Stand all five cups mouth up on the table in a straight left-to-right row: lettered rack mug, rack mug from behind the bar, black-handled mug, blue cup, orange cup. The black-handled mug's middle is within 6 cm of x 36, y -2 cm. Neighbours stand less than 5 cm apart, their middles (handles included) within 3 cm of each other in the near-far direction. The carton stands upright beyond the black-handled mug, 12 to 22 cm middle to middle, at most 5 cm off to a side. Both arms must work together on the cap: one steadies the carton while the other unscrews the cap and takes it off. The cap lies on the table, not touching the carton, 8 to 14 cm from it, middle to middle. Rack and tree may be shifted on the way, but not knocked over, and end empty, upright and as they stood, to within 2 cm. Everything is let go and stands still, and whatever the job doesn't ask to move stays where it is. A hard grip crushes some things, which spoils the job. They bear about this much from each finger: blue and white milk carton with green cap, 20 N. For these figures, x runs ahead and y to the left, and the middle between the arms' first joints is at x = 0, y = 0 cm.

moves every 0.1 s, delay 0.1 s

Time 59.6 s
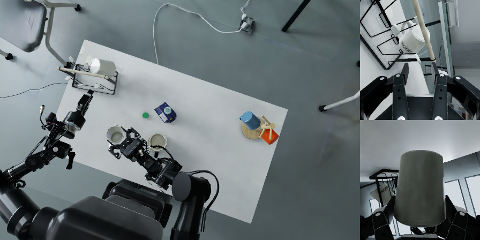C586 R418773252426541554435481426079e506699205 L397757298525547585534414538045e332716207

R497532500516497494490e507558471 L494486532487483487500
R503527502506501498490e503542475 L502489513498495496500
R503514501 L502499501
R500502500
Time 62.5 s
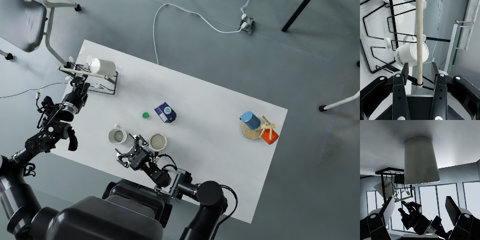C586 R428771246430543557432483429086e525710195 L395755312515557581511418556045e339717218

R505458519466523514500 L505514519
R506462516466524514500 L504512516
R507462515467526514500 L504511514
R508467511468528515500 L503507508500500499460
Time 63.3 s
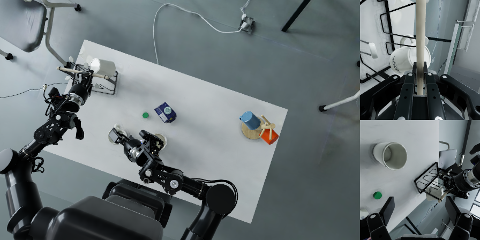C586 R435744254447572545447430548086e527696199 L397762320516557581510418556013e345719222

R517482507472532517500 L499501500500500500487
R517483507471532519500 L499493500
R518485507472532520500 L500486500
R519487508472532522500 L505478495501506500490
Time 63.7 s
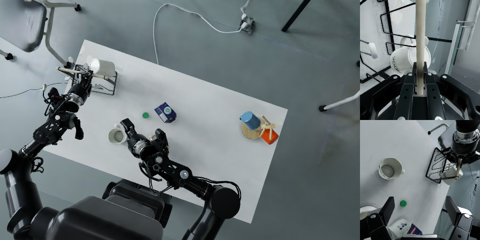C586 R440738255447575539489448585086e529692199 L396761320515558580510419557013e344718222

R519489508472532524500e515493490 L511472491502511500490
R520489510473531526500e521479488 L515474481502519500490e475473494
R527490514472533526500e522481486 L518477474502525500490e472468491
R530489517472534530500e522498482 L518478470502527501490
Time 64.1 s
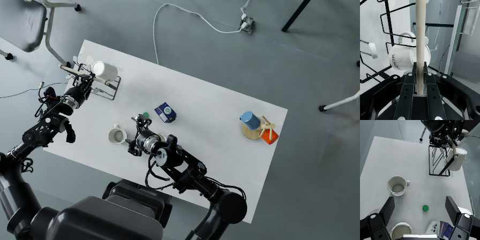C586 R445733257437570534536488592086e534693195 L403753313533558575522419554013e338712221

R530489518473533531500 L518479469502527500490
R520496511485519517500 L521479468502528500490
R507500503495505505500 L521479468501528500490e490474498
Re502484501 L522479468501528499490e495477502
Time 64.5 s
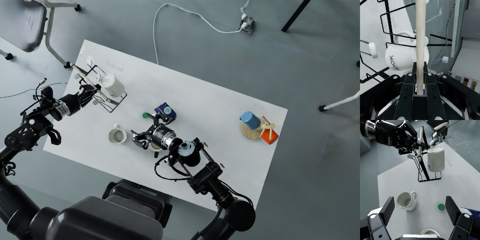C586 R454729263429558539563528573086e540694189 L412747298560558555542419540013e331702218

Re502480502 L521477471502528499490
R502501501 L522477471502528499490
L523477470502528499490
L525477469501528498490
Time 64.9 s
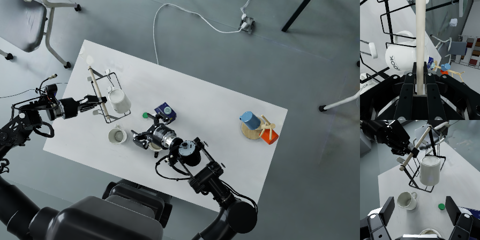C586 R454729263429558539563528573086e540690189 L420741284577559526555419519013e331696220

Re501479501 L526477468501529498490e516491522
Re501480501 L518483483501517498490e511490515
R504501501 L509487499501504498490
R501500500 L503493502
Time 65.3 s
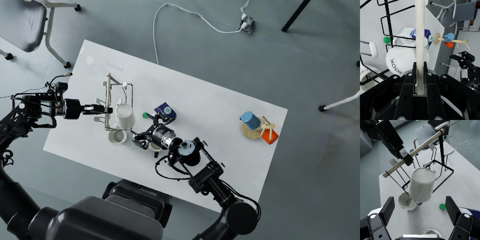C586 R454729263428558538562528573086e540687190 L427735274581558503558419502014e335694226

L502496500
L503495500
L503495500
L502495500
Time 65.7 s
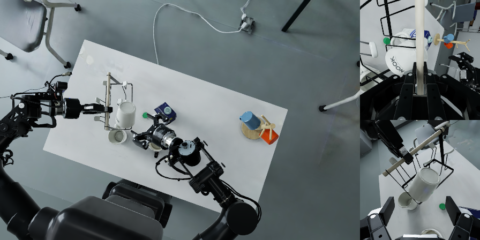C586 R454730263428558538562529573086e540686190 L427735274581558502558419502014e335694226

L501497500
L501498500
hold
hold
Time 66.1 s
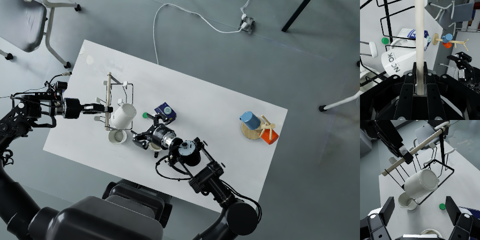C586 R454730263428558538562529573086e539689191 L428734274582557502557418502014e335694226

R490514509487516508500
R481528518473532517500
R473536516471531518500
R473532518476527516500e473526516
R474527517485517511500e473519515
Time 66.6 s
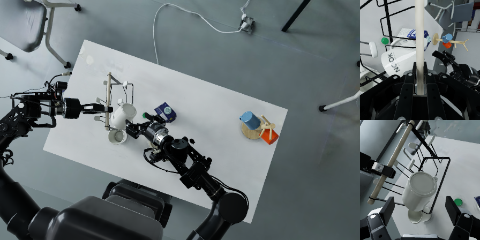C586 R446740271434558548573564524086e532697195 L428734274582557502557418502014e335694226

R477526515492509505500
R481521513496504503500
R482517510
R490510505499500500473
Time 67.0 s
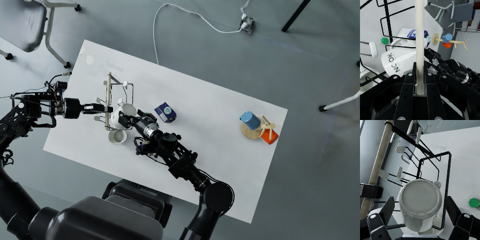C586 R439749277435558549571569514086e524702199 L428734274582557502557418502014e335694226

R495504500499499500473
R499501500500499500481
R499501500500500500485
R499501499500500500485
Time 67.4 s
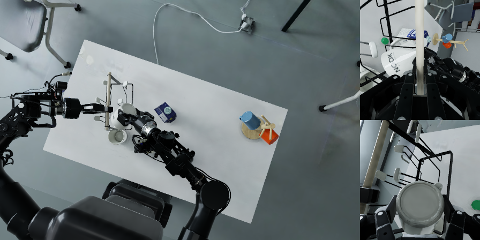C586 R438750277435558549571569514075e521703200 L428734274582557502557418502014e335694226

R499501499500500500485
hold
hold
R502494500502500500490
R504488500504500500490
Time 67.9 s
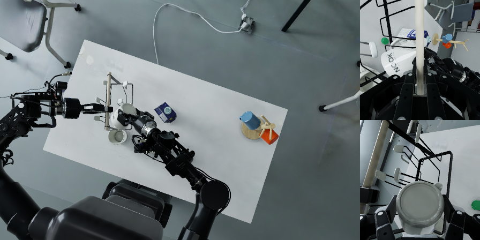C586 R438749277435558549571569514075e522703200 L428734274582557502557418502014e335694226

R507482501506500501490
R508479502507501501490 L499502500
R510477503508501501490 L499502500
R512476503509501501490
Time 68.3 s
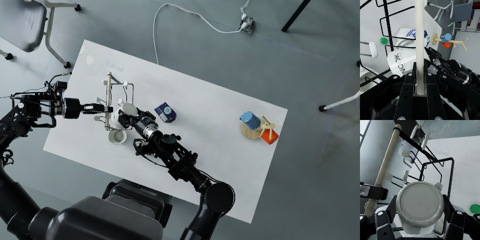C586 R440743277435553554571567520075e527702197 L428734274582557502557418502014e335694226

R516472504510501502490
R517470503511501502490
R522468505512502501490e518500486
R524467505513502501490e519500484
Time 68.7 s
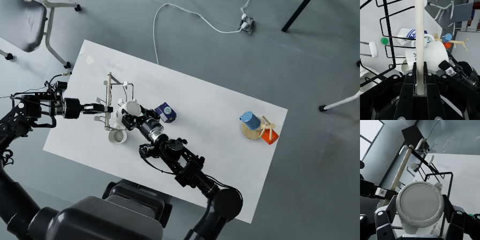C586 R447732278435544562571564529075e532700194 L428734274582557502557418502014e335694226

R516479503508501502490
R506491501
R501497501
R500497501
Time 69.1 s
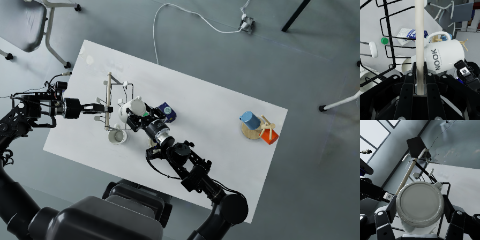C586 R451727279435539565570563533075e536700191 L428734274582557502557418502014e335694226

R501497501
R501497501
R501497501
R500498501
hold
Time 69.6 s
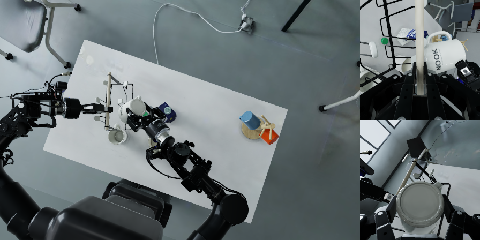C586 R451727279435538566570563533075e537701189 L428734274582557502557418502013e334694225

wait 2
R515498487496506514490 L488508518500485500490
R531497474493513528490 L477516537500470499490
R541502467490516533490 L468522543500464500490
R540501466490515534490 L469522540499464501490
R539500466491515534490 L470521539499465500490
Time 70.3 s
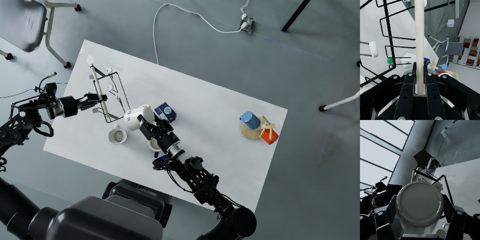C586 R465724268437516576539591513075e545711171 L417741292571557541550418528013e330694220

R540502466491515533490 L472520539500465499490
R538502466490515533490e498525435 L473521539500465499490
R539501466490515533490e491524434 L475521539499466499490e516521514
R522501479494509520490 L479521536499469499490e522524517
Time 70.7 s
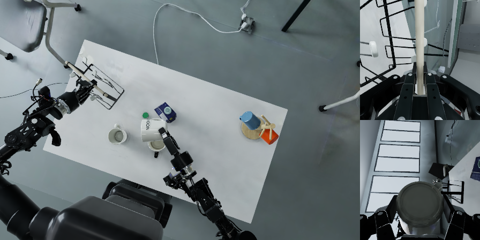C586 R479724257449501586499600498075e548718151 L404749307545557569531418548013e332699220

R507502492498503506490 L482518535501471499490
L491518524501481499490
R498500499e489513493 L497520515500489499490
R498500499e487516491 L500516508500495500490
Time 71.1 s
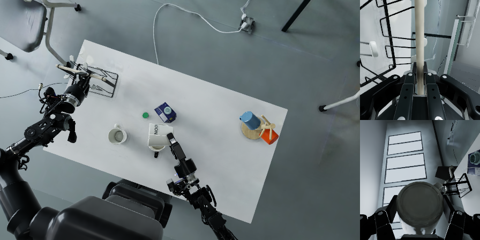C586 R483724253454499589489599495075e546721142 L396758319517557580511418556013e340708226

R498500499 L501513503
L502508500
L500505499
L500503499500500500531
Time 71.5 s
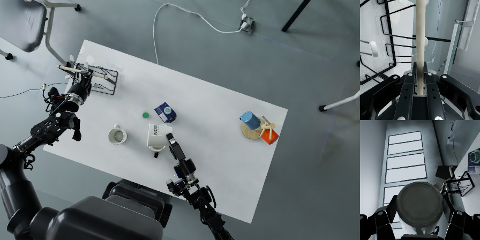C586 R483724253454498589487599495075e544724141 L397761320516557581511418556014e342711226

L500503499500500500531
L500502499500500500526
L500502499499500500507
hold
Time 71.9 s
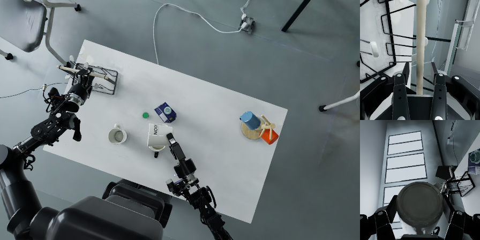C586 R483724253454499589487599495075e543724141 L397761320516557581511418556043e342711226

hold
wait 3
L498490488501501501500
L495481475
Re490511494 L494472468506506506500
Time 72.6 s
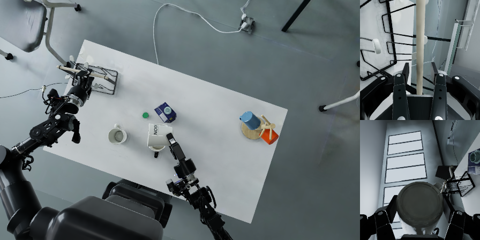C586 R483724253454499589487599495075e543725141 L397759317516556581511417555043e340709225

Re487513493 L496468467511511511500
L504465464516518514500
L511463463519522515500e475474477
L521467461518524510500e480478477
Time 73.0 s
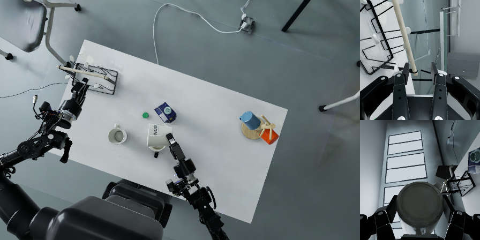C586 R483724253453498588487599495075e540728139 L398744304525543587533412534043e331700218

Re488511495 L528471459516524505500
Re485513494 L532475459515522501500
L535477460514521498500
L538480460513521496500
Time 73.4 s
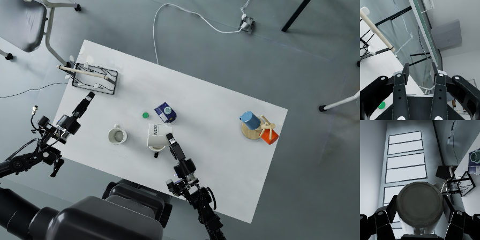C586 R483724253453498589487599495075e537730138 L413729286556520580542410494043e325694212

L539481461513520495500
Re489509496 L541483460513520495500
Re487510496 L542484459513521495500
L542486459513521498500e506520502
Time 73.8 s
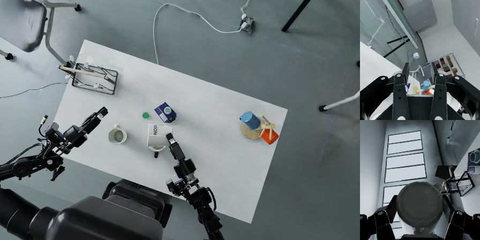C586 R483724253453499588488599495075e536731138 L428722272576503565532411468043e325696211

L542487459514521500500e508520505
L541490459513521502500
Re490508497 L542491457514522505500
Re488509497 L541492456515523508500
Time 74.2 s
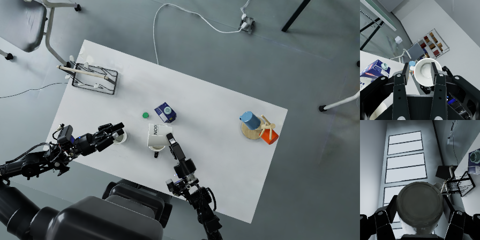C586 R483724253453499588488599495075e534733137 L447717252594496534518422440043e329702215

L541492456515524509500
L524493475509514505500
L508494493503504501500
hold
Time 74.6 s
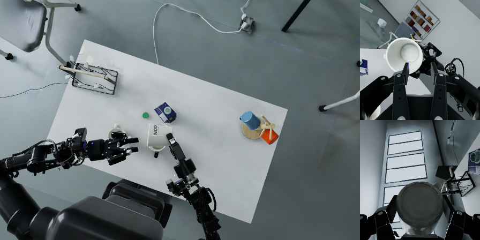C586 R483724253454498589487599495075e532734137 L458715241599501514510432428043e333704221

hold
hold
hold
hold
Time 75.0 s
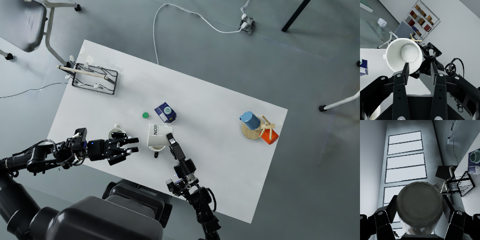C586 R483724253453499589487599495075e532734137 L458715241599501513510432428043e334704221

L512501502
L524501504
L528498503
L526497502
L522498502
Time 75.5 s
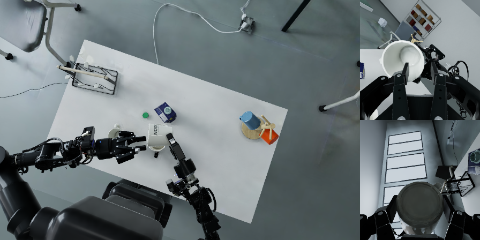C586 R483724253453499589487599495075e532734137 L466716243599501514511432428043e340709225

L520499502
L512499501501501499460
L504499499501501499460
L501500500500500500469
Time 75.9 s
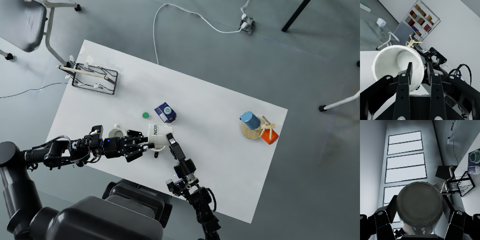C586 R483724253453499589487599495075e532734137 L472715243599500513510432427021e345712228

L500500500500500500489
L500500500500500500491
L500500500500500500491
L500500500500500500491
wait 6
R500499500500500500514
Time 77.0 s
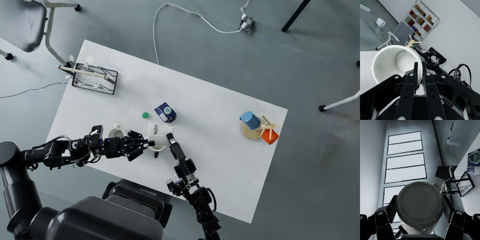C586 R483724253454499589488599495075e532734137 L472715243599500513510432427010e346712228

R500500500500500500513
R500500500500500499510
R501503500
R501502500
